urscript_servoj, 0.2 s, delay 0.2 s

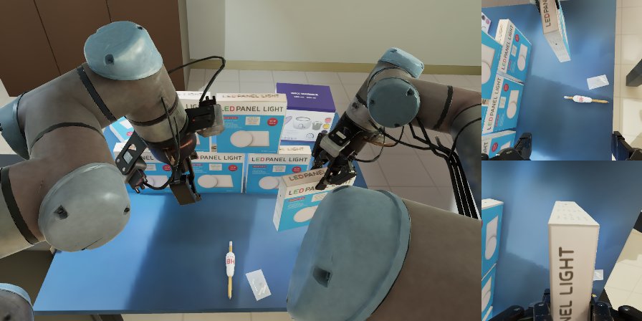R joints 68 -96 107 -87 -73 232, 428 -250 258, -10 37 -93, -97 -25 0, 37. L joints 27 -113 110 -105 -84 204, 329 25 362, 23 -20 -95, -97 -11 -22, 88. Camera -116 -31 837, 72 -5 -69, -3 -100 4
servoj([1.1875, -1.6815, 1.8618, -1.5141, -1.2739, 4.0456]) # right
rq_move(147) # right
servoj([0.4783, -1.9674, 1.9230, -1.8269, -1.4610, 3.5646]) # left
rq_move(0) # left

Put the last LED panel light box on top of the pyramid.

servoj([1.2276, -1.7003, 1.8151, -1.4972, -1.2408, 4.2112]) # right
rq_move(148) # right
servoj([0.5316, -1.9913, 1.8687, -1.7244, -1.4895, 3.6120]) # left
